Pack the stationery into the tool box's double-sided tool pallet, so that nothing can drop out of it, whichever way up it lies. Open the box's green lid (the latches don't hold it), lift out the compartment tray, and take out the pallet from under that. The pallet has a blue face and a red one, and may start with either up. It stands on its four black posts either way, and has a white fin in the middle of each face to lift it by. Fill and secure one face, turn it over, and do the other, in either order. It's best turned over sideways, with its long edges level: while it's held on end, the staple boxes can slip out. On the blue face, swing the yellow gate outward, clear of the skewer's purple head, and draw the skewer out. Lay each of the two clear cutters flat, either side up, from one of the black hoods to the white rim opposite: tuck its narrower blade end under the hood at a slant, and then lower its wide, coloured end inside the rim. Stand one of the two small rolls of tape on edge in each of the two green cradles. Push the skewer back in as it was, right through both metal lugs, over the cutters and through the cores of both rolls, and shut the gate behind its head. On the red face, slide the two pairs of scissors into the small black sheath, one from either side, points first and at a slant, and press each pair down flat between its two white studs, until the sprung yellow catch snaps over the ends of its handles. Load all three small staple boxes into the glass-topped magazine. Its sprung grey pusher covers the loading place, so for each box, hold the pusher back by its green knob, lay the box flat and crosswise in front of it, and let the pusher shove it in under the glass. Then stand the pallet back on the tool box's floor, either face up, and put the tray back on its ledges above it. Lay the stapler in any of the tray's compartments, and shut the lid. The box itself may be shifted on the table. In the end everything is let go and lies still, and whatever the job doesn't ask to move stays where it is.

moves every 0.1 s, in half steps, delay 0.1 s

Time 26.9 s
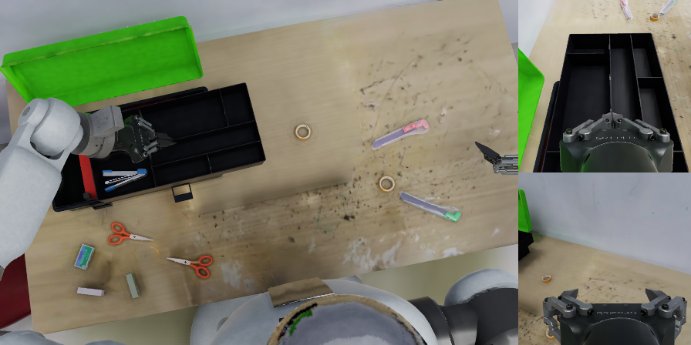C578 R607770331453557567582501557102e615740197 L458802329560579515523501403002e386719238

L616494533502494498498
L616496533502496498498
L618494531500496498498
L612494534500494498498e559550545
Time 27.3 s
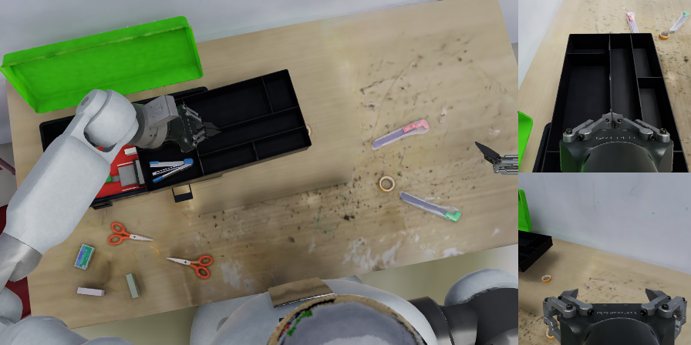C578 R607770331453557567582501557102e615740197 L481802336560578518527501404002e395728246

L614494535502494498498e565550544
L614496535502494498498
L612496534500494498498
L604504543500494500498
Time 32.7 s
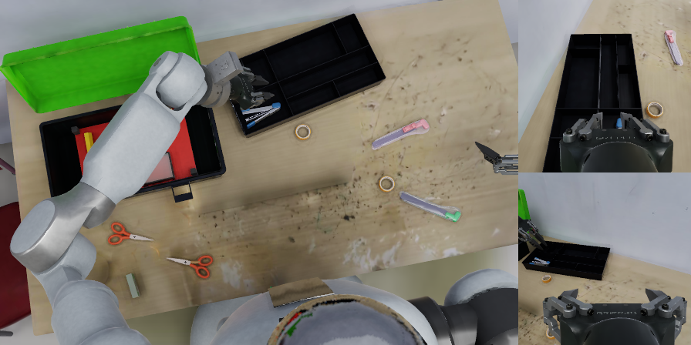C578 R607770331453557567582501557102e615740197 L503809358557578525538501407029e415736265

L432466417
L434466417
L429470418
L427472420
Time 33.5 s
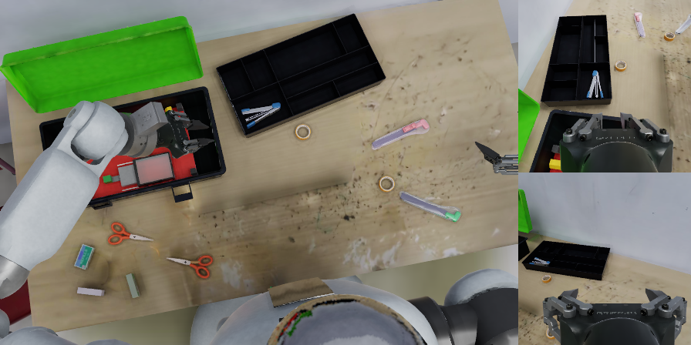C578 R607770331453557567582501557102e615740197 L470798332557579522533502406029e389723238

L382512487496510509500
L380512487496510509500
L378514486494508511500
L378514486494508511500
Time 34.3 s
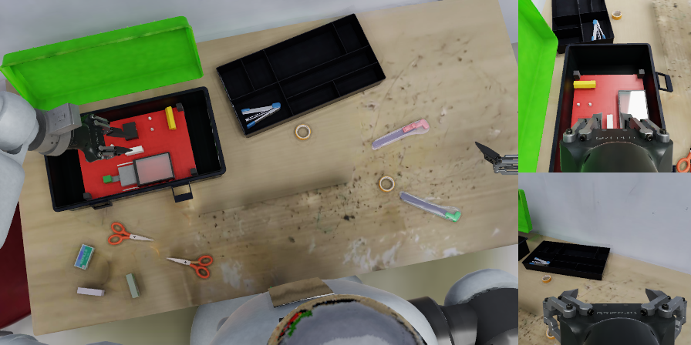C578 R607770331453557567582501557102e615740197 L430802328551585512521501402029e383714234

L475512493
L489508494
L495504495
L495504495
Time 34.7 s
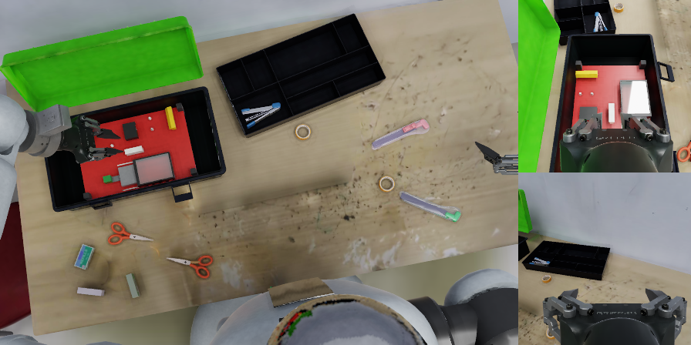C578 R607770331453557567582501557102e615740197 L426803328550585512521501402029e383714234

L495504495
L495504495
L495504495
L495504495
L499504496
L498504498
L498504498
L500504498
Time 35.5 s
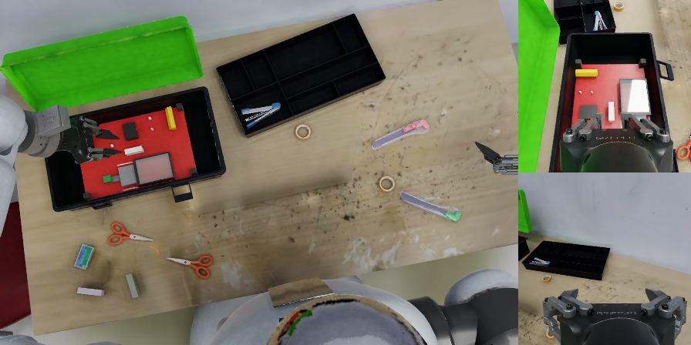C578 R607770331453557567582501557102e615740197 L425803327550586512522501402029e383714234

L501502496
hold
hold
L502502498
L502502498
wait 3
L506516499499500508491
L512530500498500514491
L524534502498502514493
L522532504498500514500
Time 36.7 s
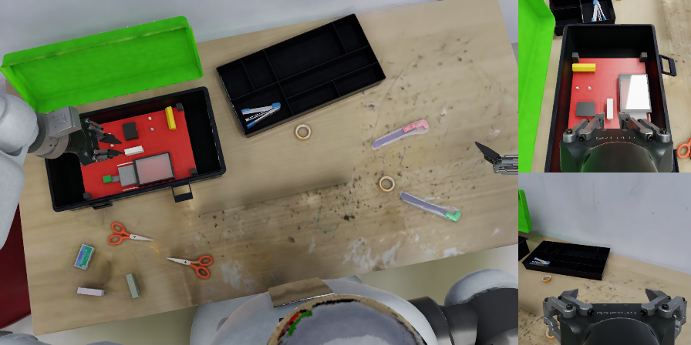C578 R607770331453557567582501557102e615740197 L426807327545589511522501402022e384715235

L515528505499500508500
L511524504499500504500
L501522504
L502522502
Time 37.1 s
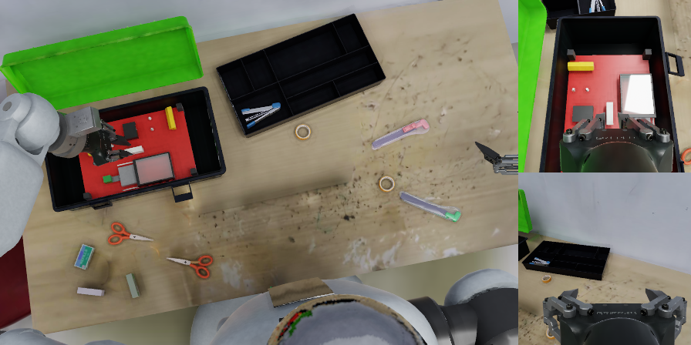C578 R607770331453557567582501557102e615740197 L429813328539591509521501402021e386718238

L502522500
L502518500
L502514500
L500510502
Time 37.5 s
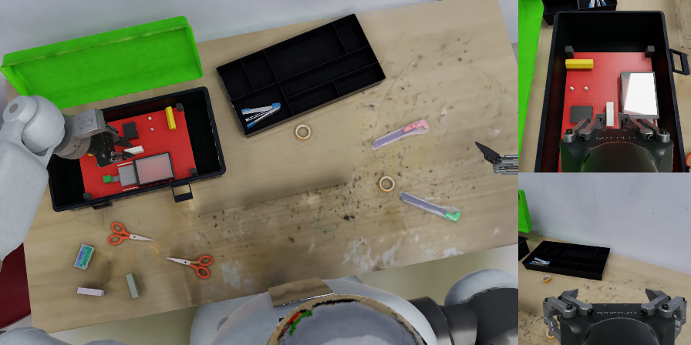C578 R607770331453557567582501557102e615740197 L430817328539592509522500402021e387719239

L500510502
L500510502
L502512500
L502512500
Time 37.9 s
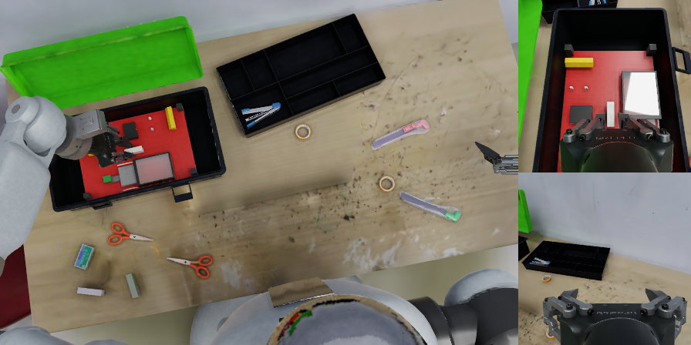C578 R607770331453557567582501557102e615740197 L430819328539592509522501402021e387720239

L500508500
L498504502
hold
hold
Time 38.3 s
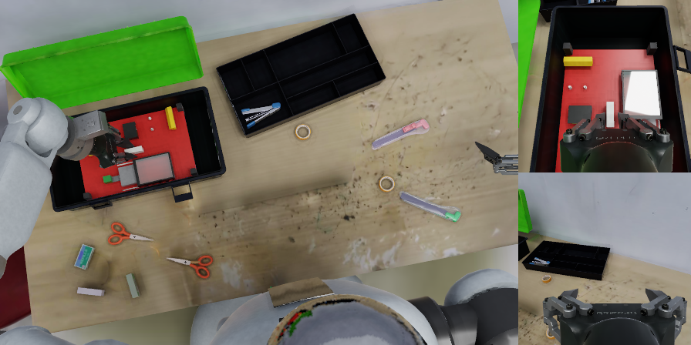C578 R607770331453557567582501557102e615740197 L430820328539592509522500402021e387720239

L500500502502500500479
L500500502502500500479
L500500498500502500488
L500500498500500500490
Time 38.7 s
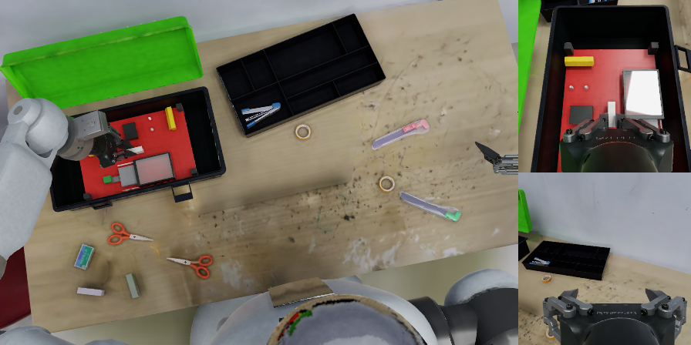C578 R607770331453557567582501557102e615740197 L430820328539592510522501402011e387720239

L500500500500500500490
L500500500500500500490
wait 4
L500470500
L500440500
L501418506
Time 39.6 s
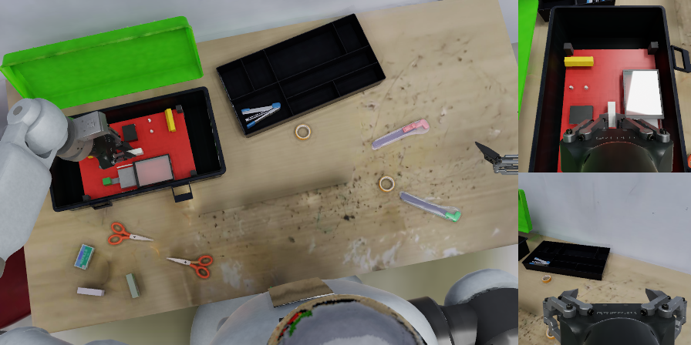C578 R607770331453557567582501557102e615740197 L430819327539592509522500402011e387720239

L504412513
L504416509
L504416509
L529424483502506498490
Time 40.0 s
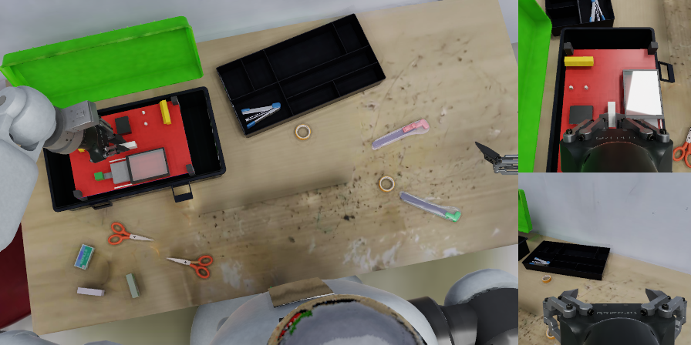C578 R607770331453557567582501557102e615740197 L430803327538592509522500402011e383714236

L558432460502512498490
L585460436502522498490
L592484429502530498490
L591498423500534498490
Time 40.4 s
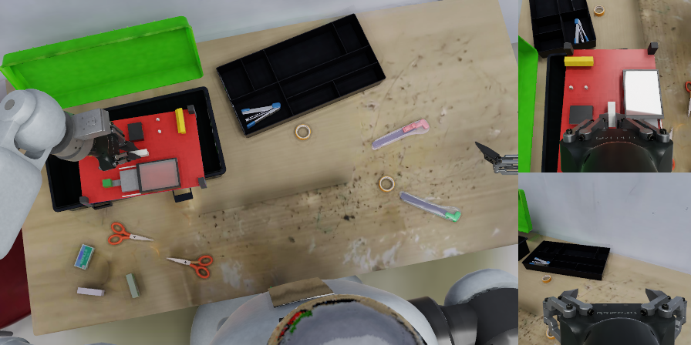C578 R607770331453557567582501557102e615740197 L440793318539592506512501401011e381710233

L591496425500534498490
L590496427500532500490
L593496423500532498490
L595496432500538498490
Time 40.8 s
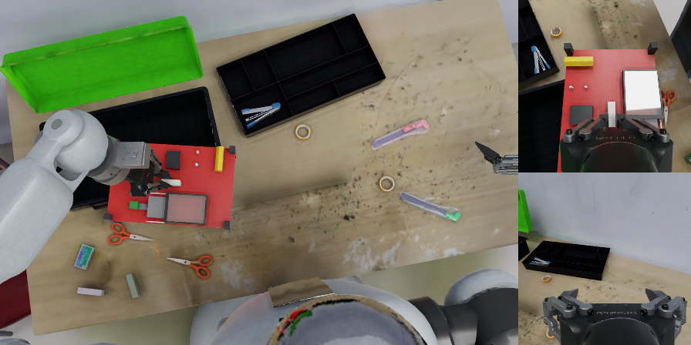C578 R607770331453557567582501557102e615740197 L457794303539592496489501401011e382711233

L594498442500542498490
L599496471502554498490
L594498488500566498490
L594498507500568498490e564516629
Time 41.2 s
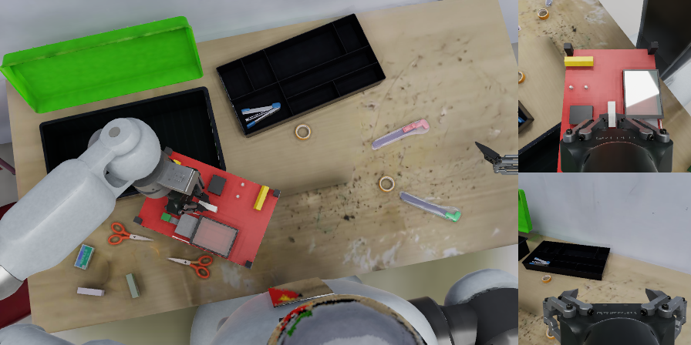C578 R607770331453557567582501557102e615740197 L473794293537592485462500408011e386716241

L587502512502566500490e572502631
L585502511502566500490
L588504510500566500490
L584508509500566500490e603472620
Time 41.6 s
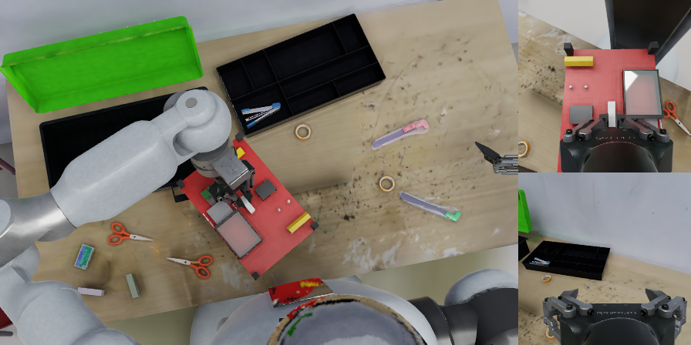C578 R607770331453557567582501557102e615740197 L495795294524591468418501442011e404719269

L579512510500566500490e608452615
L559546511502544502490
L545576508502520502490
L520588500500506502490
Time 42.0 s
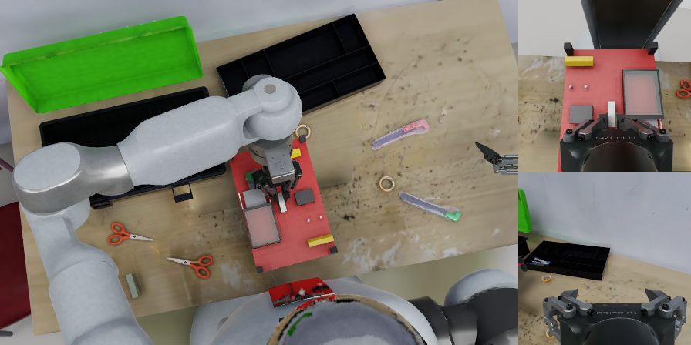C578 R607770331453557567582501557102e615740197 L510801296510592462403502478011e422716287

L513582498e530506512
L502564500e520488516
L497546504
L499528506
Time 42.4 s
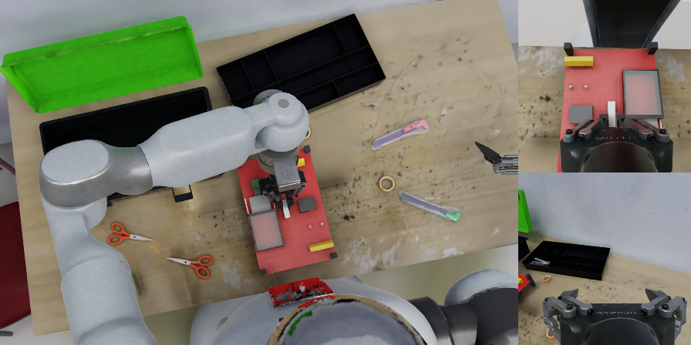C578 R607770331453557567582501557102e615740197 L512817295509592461402501479011e428718289

L504518503
L504508501e508484512
L504500501e506480513
L501496504
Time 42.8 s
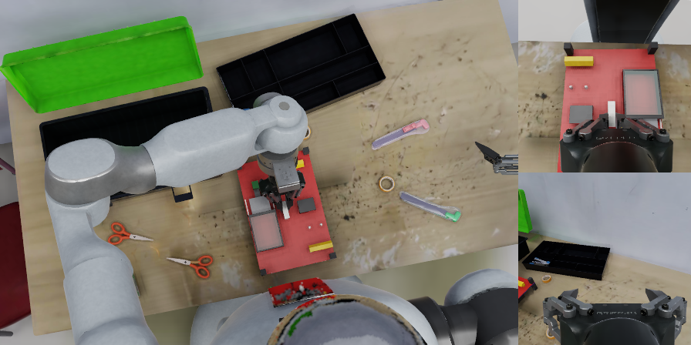C578 R607770331453557567582501557102e615740197 L512820295509592461402501479011e430718290

L502496502
L504496501
L504496501
L504496501
L504496501
L504496501
L502498500
L502498502
L502502502
L503506505
L503504505
L502502500e507492507
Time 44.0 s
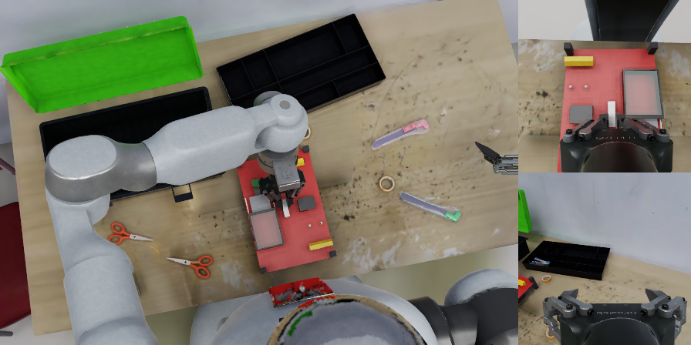C578 R607770331453557567582501557102e615740197 L512820296509592462402501479011e430717291

Le505492507
hold
hold
hold
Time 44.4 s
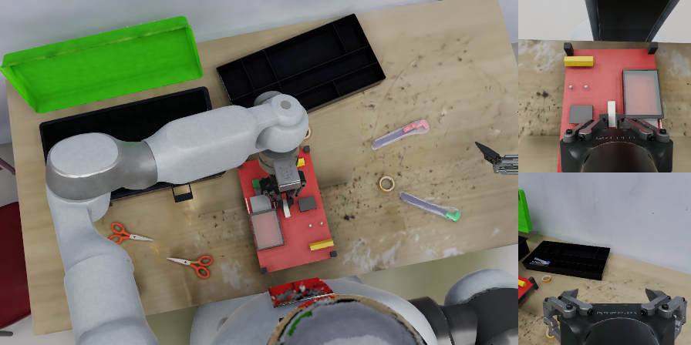C578 R607770331453557567582501557102e615740197 L512821296510592461402501479011e431716291

R500500500500500500460 L500500500500500500514
R500500500500500500460 L500500500500500500510
R500500500500500500460 L500500500500500500508
R500500500500500500460 Le504484509
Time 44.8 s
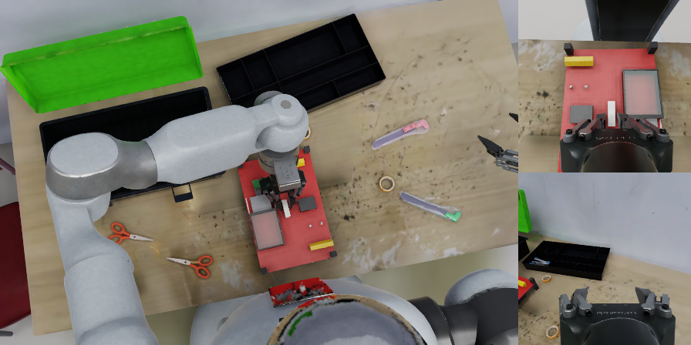C578 R607770331453557567582501557068e615740197 L512820296509592461402501479019e430715292

R500500500500500500460e509488496 L496454499e490460512
R500500500500500500471e511486494 L490408500
R498502498498500500486 L454410498498480500500
L421438490496460497500
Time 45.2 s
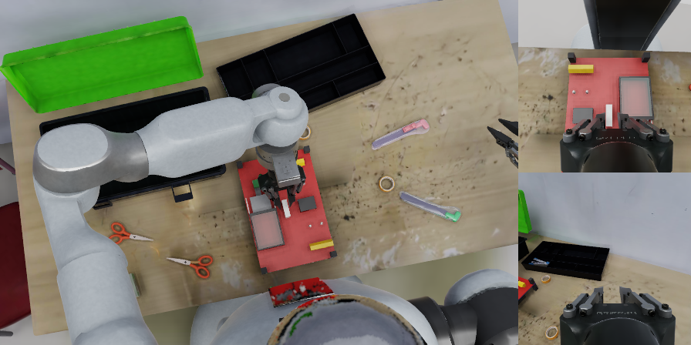C578 R608770331453557567582500557023e616739196 L511809296511591461403501476019e425708291

L387468486494448497500
L395472483497448495500
L392478481496446497500e381470391
L394478481495448495500
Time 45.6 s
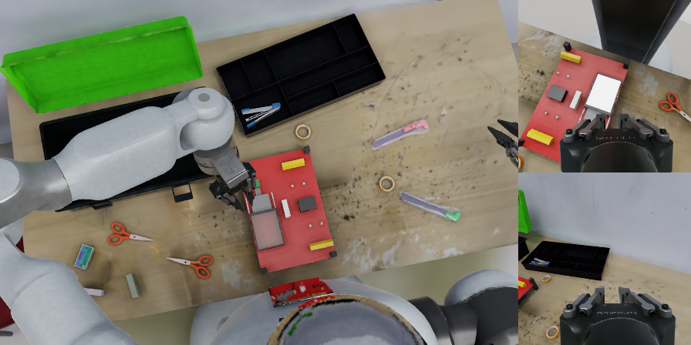C578 R608770331453557567582501557021e617738196 L489802294526590465418502443019e400702275

R465514490510474488500e521478496 L389480482495448495500
R433526478519448475500e535470500 L389482484494446497500
R420538469519440471500 L402484478496440499500
R420534471519440471500 L414486479500436500500e450478357
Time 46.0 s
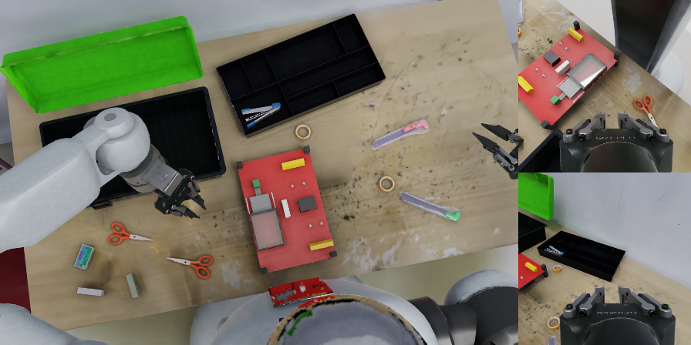C578 R601772329446557562570489571021e620735196 L469798291539588473442501419019e383696253

R420534471519440471500 L428488473500434502500e465478356
R418532471521440471500 L434490470500432502500
R412532470519438471500e550474539 L446490472500440502500
R408532471515438470500e556472553 L450494473499448504500
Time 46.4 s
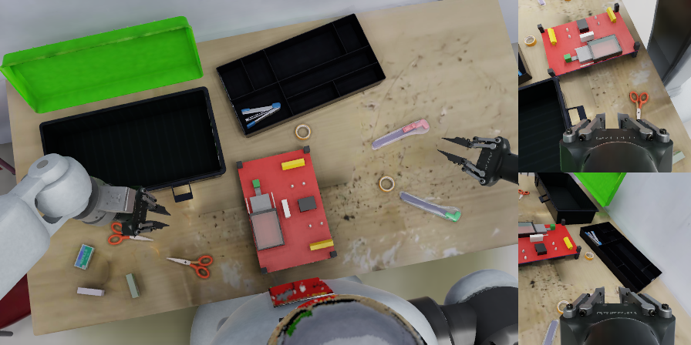C578 R583781322435563543524463590021e628731202 L451796286546589498493501400019e375689222

R406532471516438468500 L469494482500464502500
R404532471518438469500 L478498484500476502500
R404528471515436470500 L491500492500488500500
R404528471511434472500 L497502491
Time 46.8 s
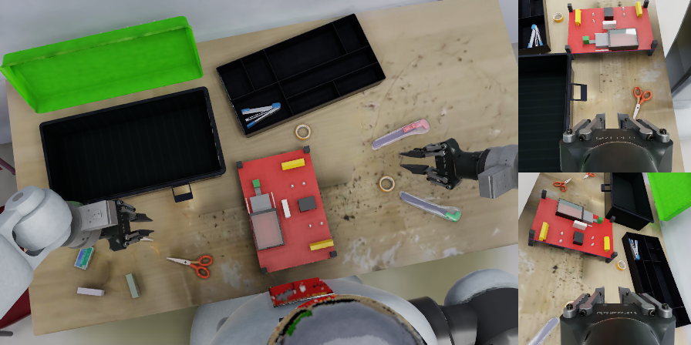C578 R565788315437574522475453585021e637728216 L445795284544589509517502401019e375684210

R403530473505434470500 L501502496
R404530471503434470500 L499502496
R405530475503434470500e477532673 L499502496
R403528477501434472500e440556668 L499502496
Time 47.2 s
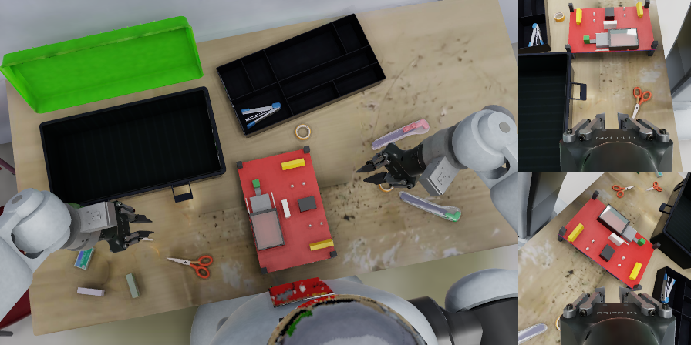C578 R547796308450586497431462561021e640729243 L445795283544589509518502402019e375683209

R410528482497434471500 L499502496
R404526483494434475500 L499502496
R407528485492434476500e408450721
R423532486493432470500e385416725
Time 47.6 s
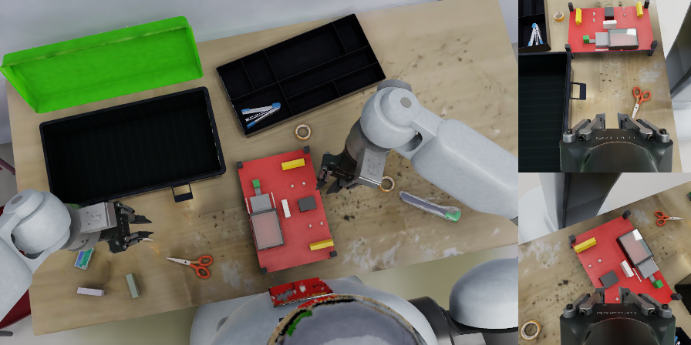C578 R528802302473593475405479524021e624736277 L445795283544589509518501402019e375683209

R435530490495438471500e360420690
R440526495497444473500
R461520503497462481500
R471512503498476487500e419464555
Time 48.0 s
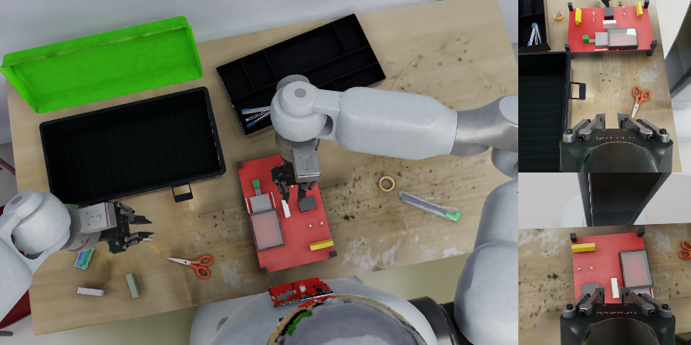C578 R515807297501593464401495485021e602724310 L445795283544589509518501402019e375683209

R490506508501490494500e463474528
R494500509
R503500507
R501500506
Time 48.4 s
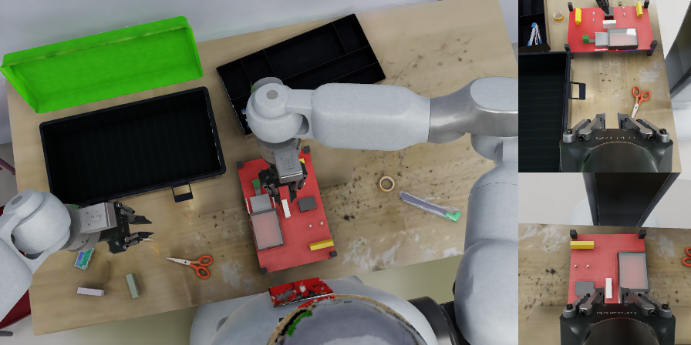C578 R513808297507593464403499477021e593720316 L445795283544589509518501402019e375683209

R501500506
R499500506
R499500506
R499500506
R499498506
R499498506
R499498504
R499500504
R499500504
R499500504
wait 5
R502514500
R502528500
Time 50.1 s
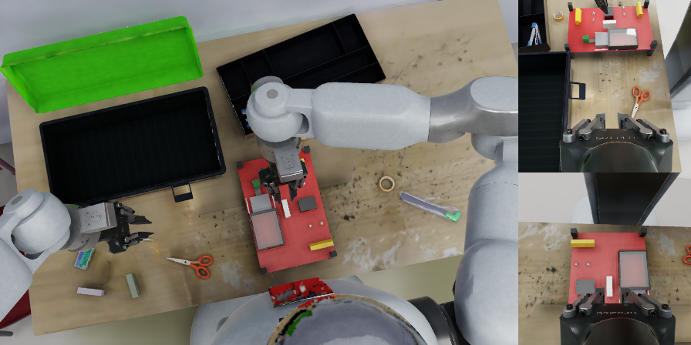C578 R513808298507593465403499477021e593720316 L445795283544589509518501402019e375683209

R505534495e490486510
R503534492e487476516
R506526501
R504522499
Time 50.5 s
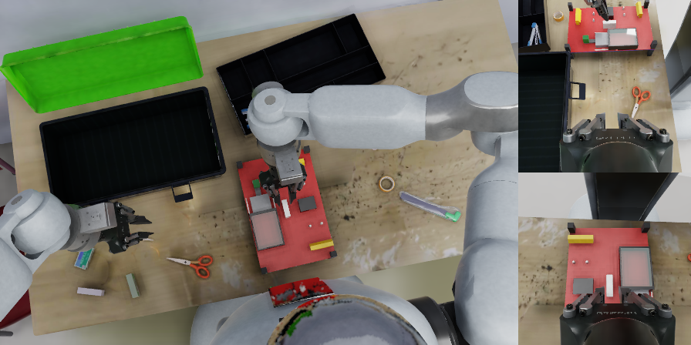C578 R513815298507593464403499477021e591718317 L445795283544589509518501402019e375683209

R503520494e487478514
R504522491e483472517
R506518499
R504514499
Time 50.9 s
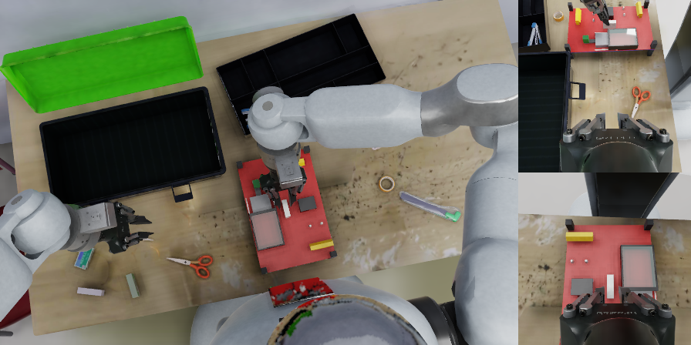C578 R513818297507593464403499477021e589715319 L445795283544589509518501402019e375683209

R503512496e486484510
R501514494e484480511
R504512499
R502512498
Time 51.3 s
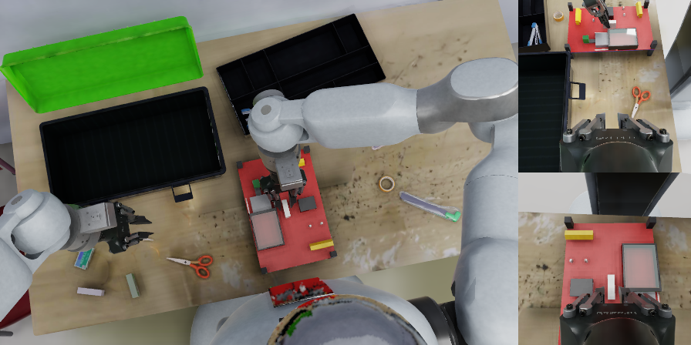C578 R514821297507593464403499477021e587712321 L445795283544589509518501402019e375683209

R502508498
R501506496e491492506
R501504494e491490506
hold
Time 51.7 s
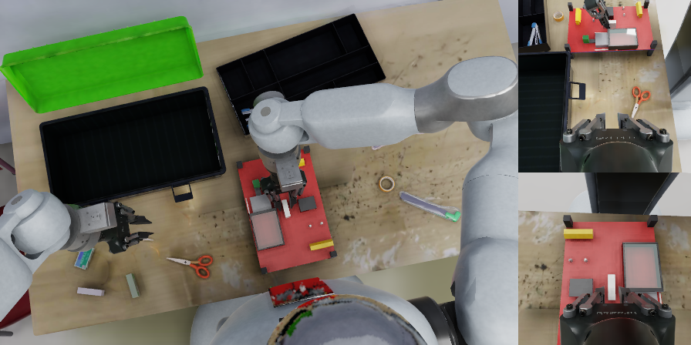C578 R514823297507593464403499477021e587712321 L445795283544589509518501402019e375683209

hold
hold
R498498498498500500479
R500498500500500500479
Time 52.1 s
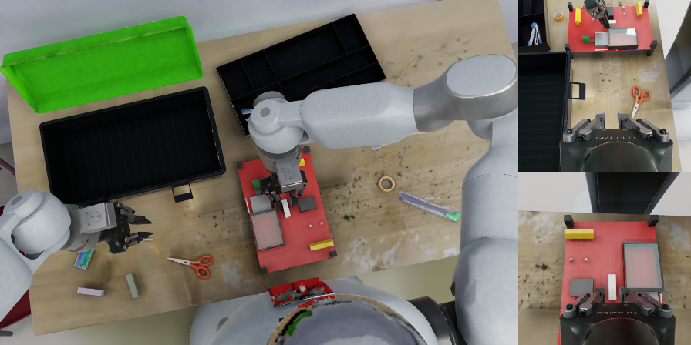C578 R514823296508593464403499477017e586711322 L445795283544589509518501402019e375683209

R500500502500500500488
R500500502500500500491
R500500502500500500491
R502500502500500500491
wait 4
R500468500500508500491
R500438500500518500491
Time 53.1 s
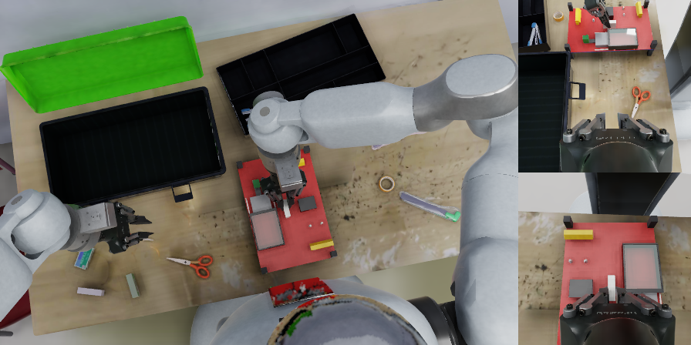C578 R514822296508593464402499478011e587710322 L445795283544589509518501402019e375683209

R494444501502540502491
R490468500502558502491
R499484494498564502491
R497484491498564502491
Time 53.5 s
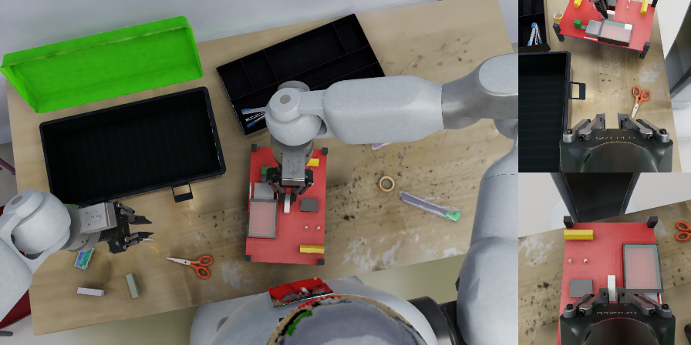C578 R514814297496593465401500511011e597707320 L445795283544589509518501402019e375683209

R497486491498564502491
R494486489500562502491
R497488485500562502491
R495488483497562504491e565532445
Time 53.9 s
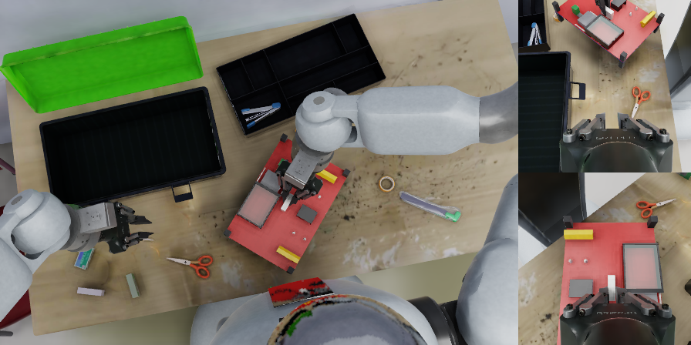C578 R513812297480594471417499555011e611709313 L445795283544589509518501402019e375683209

R495494481497564504491e562540438
R494498477497564504491
R495500471498562502491
R495502473498562502491
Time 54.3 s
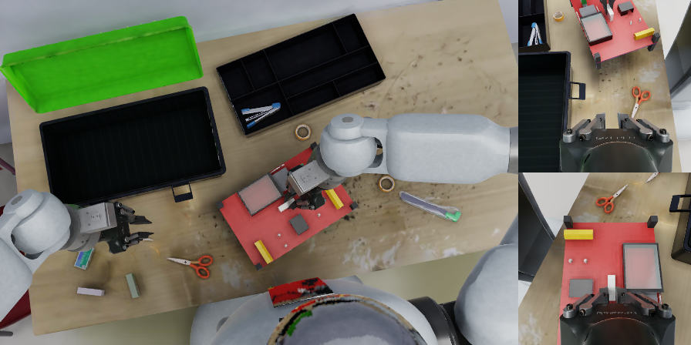C578 R512812296467593483452499588011e621713303 L445795283544589509518501402019e375683209

R503518482500544498491
R510532492503534496491e476466530
R508540487500516498491e478494518
R498536487
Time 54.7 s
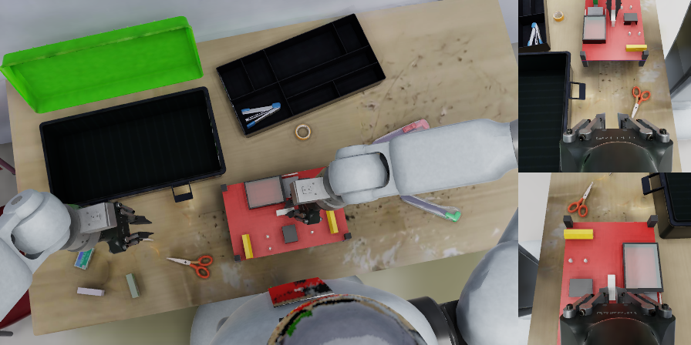C578 R512817293464593494481499598011e619704309 L445795283544589509518501402019e375683209

R496528497
R498520498
R497508493e481488517
R497502495e483486517
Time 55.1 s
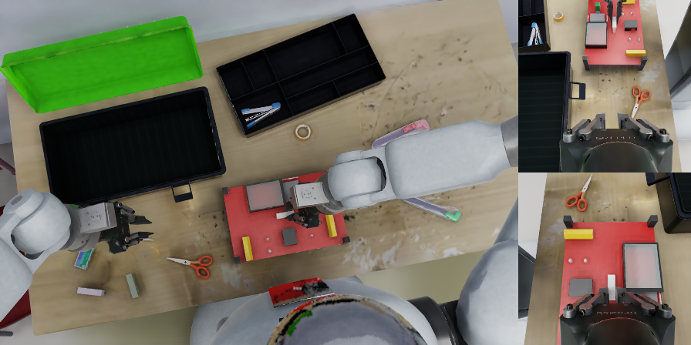C578 R512822292464593494482499598011e617705310 L445795283544589509518501402019e375683209

R496498499
R496498499
R494496497
R494496497
